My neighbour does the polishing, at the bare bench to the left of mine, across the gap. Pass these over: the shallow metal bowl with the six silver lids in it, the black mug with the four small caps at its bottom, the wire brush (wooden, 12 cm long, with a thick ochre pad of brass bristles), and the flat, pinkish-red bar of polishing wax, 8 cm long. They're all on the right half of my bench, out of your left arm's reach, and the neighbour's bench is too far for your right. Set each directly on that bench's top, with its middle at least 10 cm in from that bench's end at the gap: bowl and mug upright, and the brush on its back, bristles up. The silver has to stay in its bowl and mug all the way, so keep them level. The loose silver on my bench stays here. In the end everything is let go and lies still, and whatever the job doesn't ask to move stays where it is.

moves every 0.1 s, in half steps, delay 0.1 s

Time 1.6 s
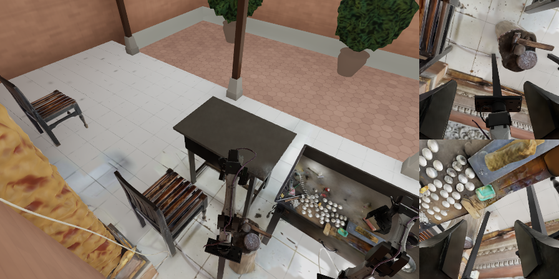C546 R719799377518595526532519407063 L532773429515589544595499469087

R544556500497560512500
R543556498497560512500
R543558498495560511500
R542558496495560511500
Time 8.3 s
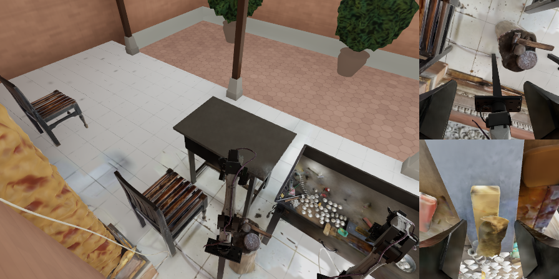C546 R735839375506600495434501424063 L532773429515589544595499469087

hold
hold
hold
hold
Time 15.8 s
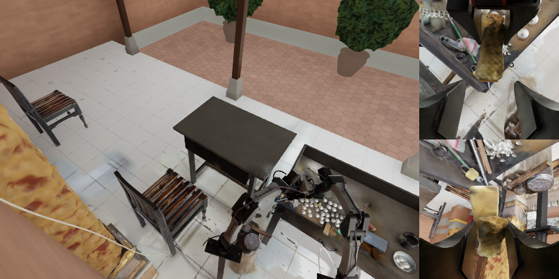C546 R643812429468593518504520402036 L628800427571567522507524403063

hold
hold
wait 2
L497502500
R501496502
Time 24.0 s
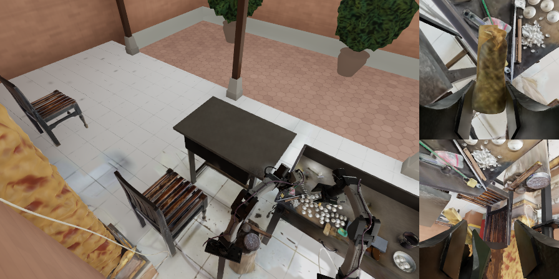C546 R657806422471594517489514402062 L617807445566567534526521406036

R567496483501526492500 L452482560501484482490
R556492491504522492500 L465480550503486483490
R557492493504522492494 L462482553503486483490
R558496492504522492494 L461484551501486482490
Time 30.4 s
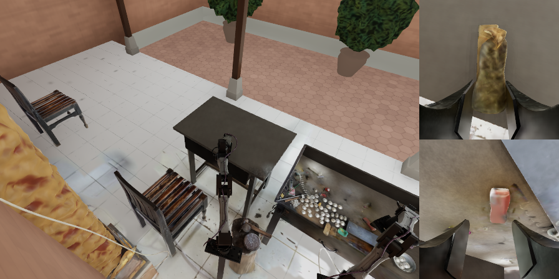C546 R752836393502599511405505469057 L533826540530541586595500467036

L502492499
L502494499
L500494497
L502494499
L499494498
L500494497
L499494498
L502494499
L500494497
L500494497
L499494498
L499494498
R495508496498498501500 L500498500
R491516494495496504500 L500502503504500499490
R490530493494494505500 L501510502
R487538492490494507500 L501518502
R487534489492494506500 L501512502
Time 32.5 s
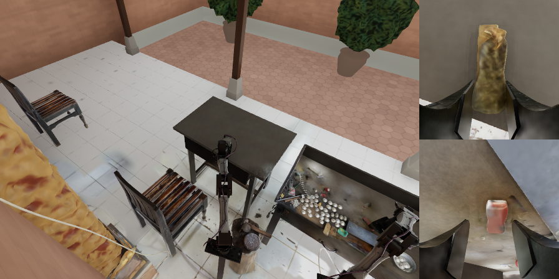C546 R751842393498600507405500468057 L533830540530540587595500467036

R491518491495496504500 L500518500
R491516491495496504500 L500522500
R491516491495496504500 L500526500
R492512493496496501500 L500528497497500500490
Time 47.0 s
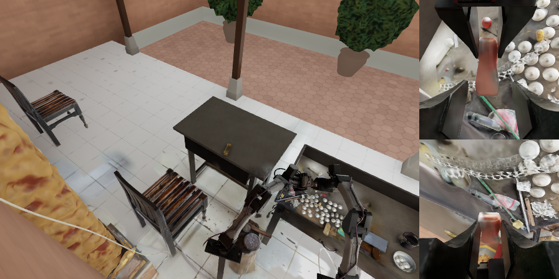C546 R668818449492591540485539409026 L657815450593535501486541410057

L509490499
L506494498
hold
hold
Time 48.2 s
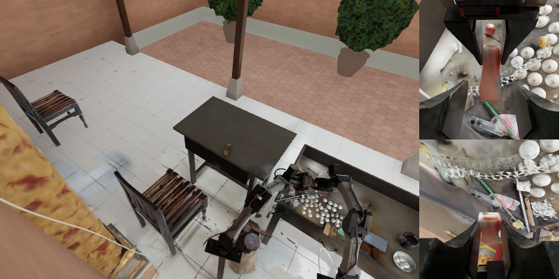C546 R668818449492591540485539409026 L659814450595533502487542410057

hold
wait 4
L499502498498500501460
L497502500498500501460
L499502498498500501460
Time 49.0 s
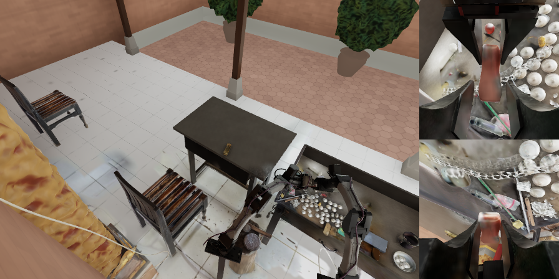C546 R668818449492591540485539409026 L659814450594533501487542410027

L498502501498500501474
L498502501498500501474
L498502501500500503474
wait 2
R500500500500498500529
R500500500498498501529
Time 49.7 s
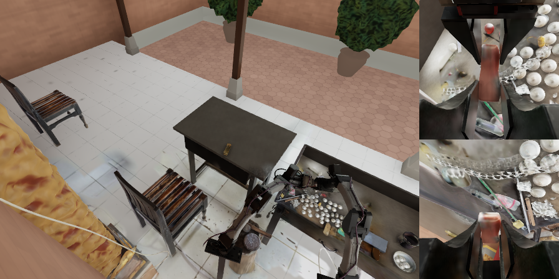C546 R668818449492591540485539409027 L659814450594533501487542410027

R502500499500498500525
L502492503
L504488505505500496490
L504488505504500495490
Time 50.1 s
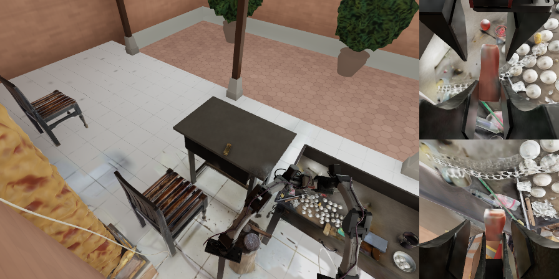C546 R668818449492591540485539409054 L658815449594535501486540409027

L504490505504500495490
R502494496 L504490505504500495490
R501488494 L505490504505500496490
R505470484 L504490505
R508452474500500500500 L504492505
R519444461502502499500 L499488506502498496490
R526444454502504499500 L494484509500494497490
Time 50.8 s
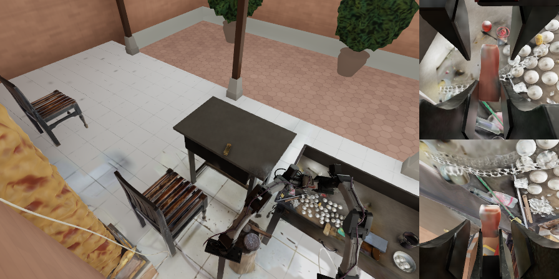C546 R668815447492591540486539409054 L658815450594534501486541410027

R536466444500504497500 L475476523496486498490
R548496437493506498500 L458470538492478499490
R553520437490506497492 L439466555487470499490
R553526441493506498492 L423462571487464499490
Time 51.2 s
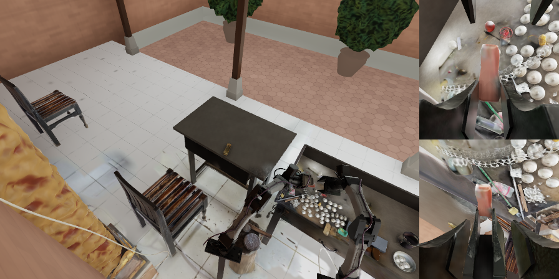C546 R672805439494590543484542410053 L657815452594534503489540409027

R538524457496504498495 L436452554490470497490
R542514462500504497491 L439442552492472496490
R547508463505504496491 L439442552491472494490
R541512468502504496495 L450446539494476495490
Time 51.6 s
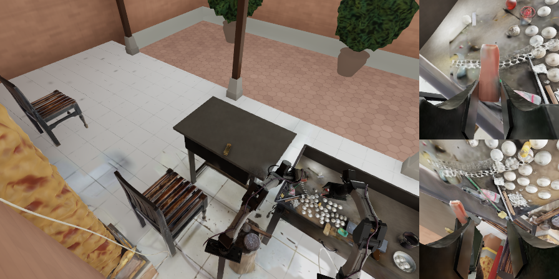C546 R678807430496592540482538409038 L647815463592535514502534406027

R549512462502504496492 L441452545494474495490
R553514457504504495492 L433454554492470496490
R545520460502504496495 L443454544494474495490
R551516455503504498491 L443454547494474495490
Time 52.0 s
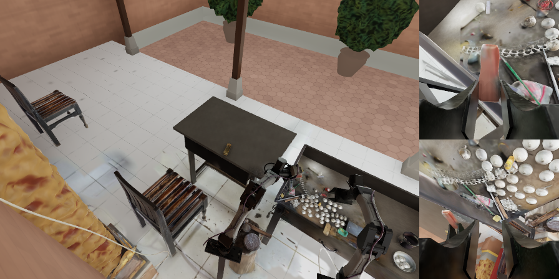C546 R684807423498592540481539410030 L641815470591536521510530405027

R553516454505502496491 L444454549494474492490
R549520455502502496495 L449454542494476492490
R555520450502504496500 L445456547494474492490
R555518447 L442460550495474494490
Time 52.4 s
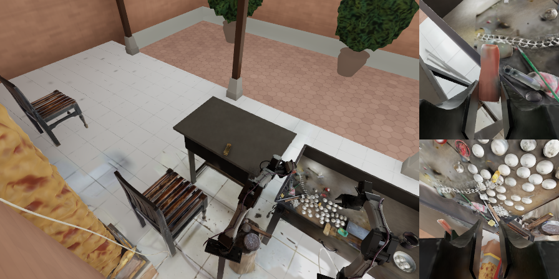C546 R691808414501591541479540411021 L634815477589535529520527406027

R556522444502502496500 L447462549495474494490
R558522440502504496500 L445464553495474494490
R555524440 L444468556494472492490
R552524442502502496500 L449468555494474492490
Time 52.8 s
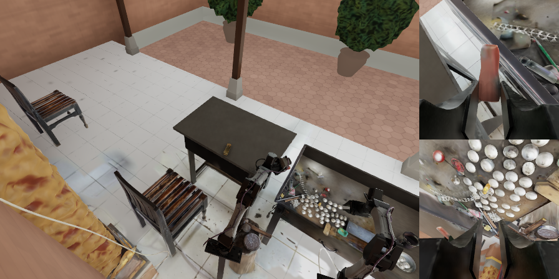C546 R700809405504591541476541412021 L627815484586536536529523407027

R555524443 L448474561494472492490
R555526440502500496500 L448480565494472492490
R548524447502500496500 L453494557492474493490
R549526445502500496500 L449512559491474494490
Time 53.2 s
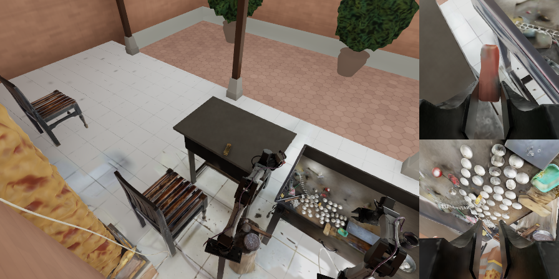C546 R708810395507591541474542413021 L620811493583533544539521410027

R550526443502500496500 L444522563488472494490
R543526451 L454518556488474494490
R545526447500500497500 L448514561488472494490
R547526446502500496500 L446512565490470493490
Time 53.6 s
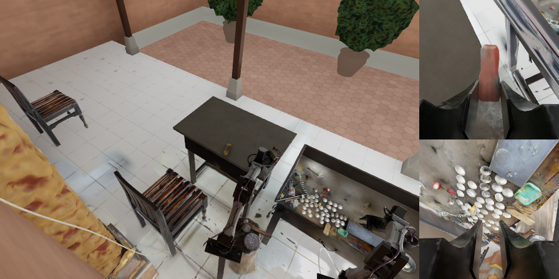C546 R716812386510590542472543414021 L613814501579533551548516414027

R539526452 L453510554491474494490
R544526448500500497500 L448520558488472494490
R546528444502500496500 L448526561487470492490
R539526452 L455522550490474493490
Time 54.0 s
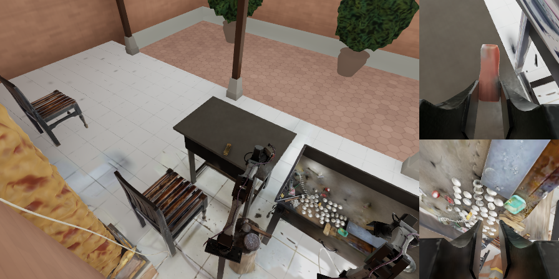C546 R723813377513590542471544415021 L607815510575532558557513419027

R541530448500500497500 L451528551488472494490
R545528447500498497500 L450528554489472491490
R539530452 L458520551491474491490
R544536445500500500500 L460528547490474493490
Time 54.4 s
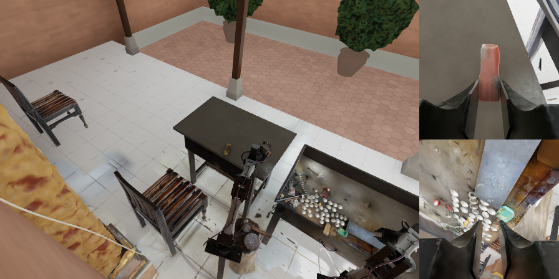C546 R731814368516589542470545416021 L601819517570531564565508424027

R547540446500500500500 L461532546490472493490
R545544450 L470528540491474491490
R548548447500500503500 L472526530491478494490
R551548445501500502500 L477520522494482495490
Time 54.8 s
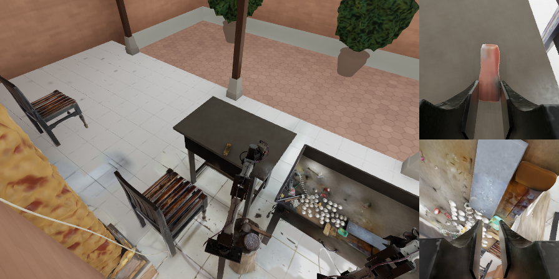C546 R738816359520589541469546417021 L597824522566532569571504430027

R551544448502500499500 L480510520496484495490
R559540445500502497500 L482504516496486495490
R561540445502500496500 L483502515498488497490
R566538442502502496500 L485502513498488497490
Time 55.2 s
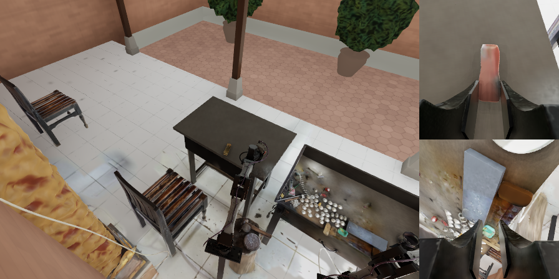C546 R744820350522589540467546417021 L597826524564532570574502432027

R570540439502502496500 L485502513499490498490
R571540441501502494500 L484502512499490498490
R569540442501502494500 L485502511499492498490
R552536459 L490500507499494498490
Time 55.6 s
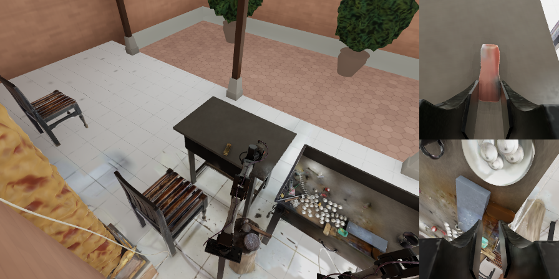C546 R754823340525588539465546418021 L596826525562532572575501434027

R547536466502500496500 L495502504
R542536472
R543538471503502498500
R540538470
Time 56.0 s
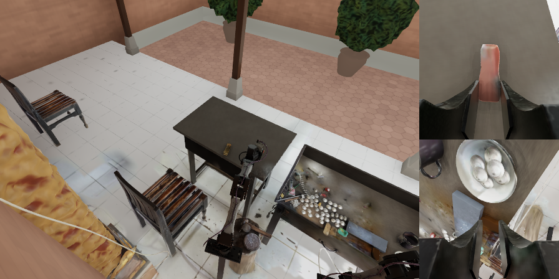C546 R759826335528588539466547419021 L594826526560532573577500436027

R534536475503502498500
R530532480
R527532483
R525534484503502500500
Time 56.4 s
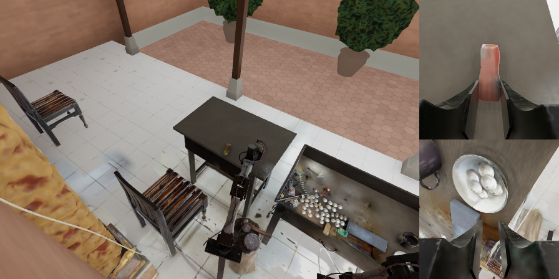C546 R763827332530587538466547419021 L594826526560532573577501436027

R525536484
R524536485
R522534486503502500500
R519530489
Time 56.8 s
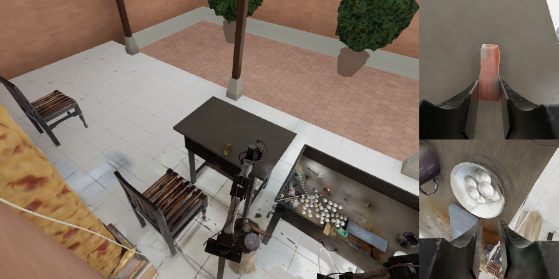C546 R764829330531587538465548419021 L594826526560532573577501436027

R516528491
R512528493
R511528495
R511528495
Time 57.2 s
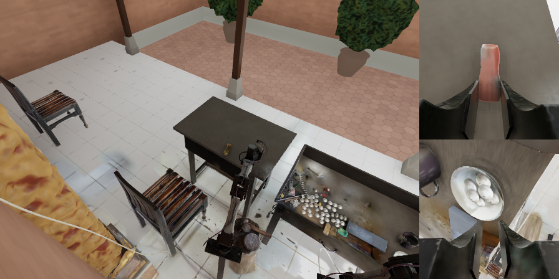C546 R765829330532587538466548419021 L594826526560532573577501436027

R508524494
R506512495
R504502499
R504498502
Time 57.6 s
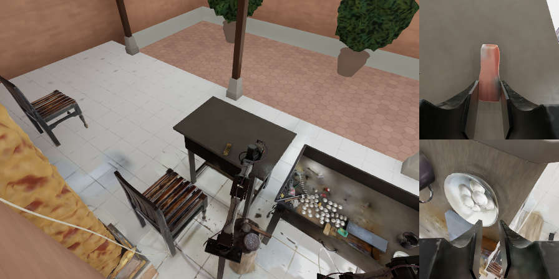C546 R766833329530587539464548420021 L594826526560532573577501436027

hold
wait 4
R498508501 L501504502
R500514503500500503500 L501508502503500500490
R496526508499498506500 L501516502
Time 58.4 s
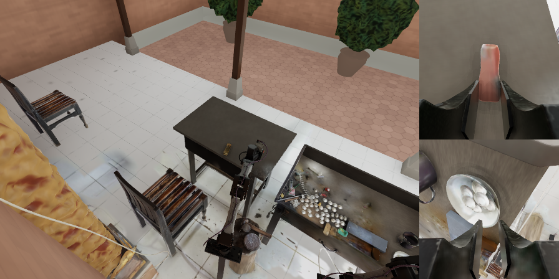C546 R767833329531587539465549420021 L594826526560532573577501436027

R493534510499498508500 L500522503
R491528509499498508500 L499528498
R490526510499498508500 L498538497
R488524511498496507500 L498540494
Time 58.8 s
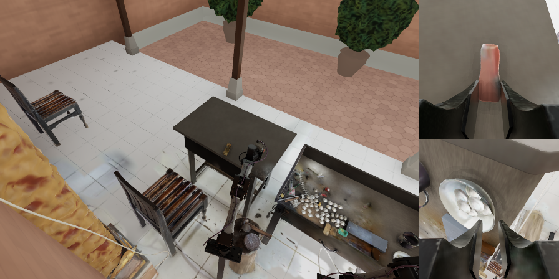C546 R767837329528587539463548420021 L595826527561530574577502436027

R489520513499496506500 L496534495
R489520513499496506500 L498534494
R488520514498496507500 L498534494
R488520514498496507500 L498536494
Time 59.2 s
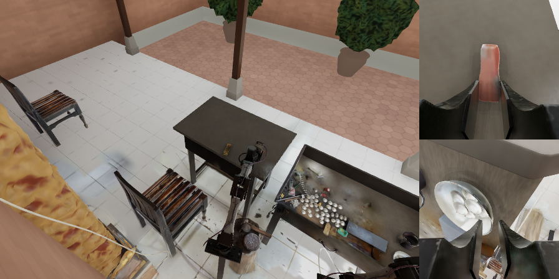C546 R766839329527588539463547420021 L595828526561530574577501436027

R488520514498496507500 L497538492494500502490
R488518511498498507500 L497538492494500502490
R489514508 L498532494494500502490
R490510507 L498526494
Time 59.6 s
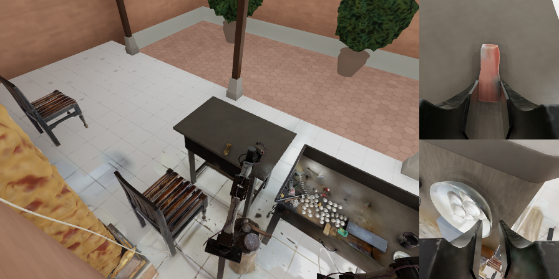C546 R766840330524588540463546420021 L594831526560530574577501436027

R490508507 L498524494
R490508507 L498518494
R490508507 L498518494
R492508506 L498518494
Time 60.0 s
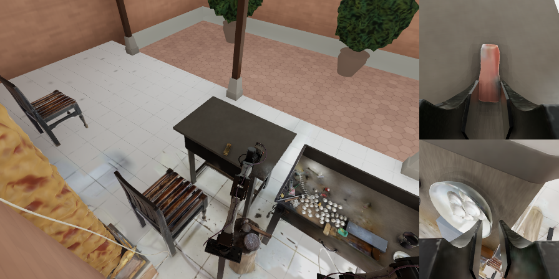C546 R766841331524588540463546420021 L594832526560530574577501436027

R491508501 L498516494
R493508498 L498512497
R493508498 L499506498
R493506498 L499504498
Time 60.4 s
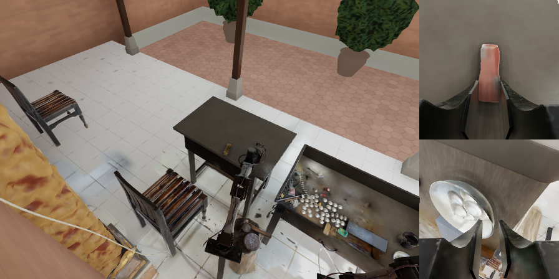C546 R766841331524589540464546419021 L594833526560532573577501436027

R494506499 L500504500
R493504500
R493504500
R493504500
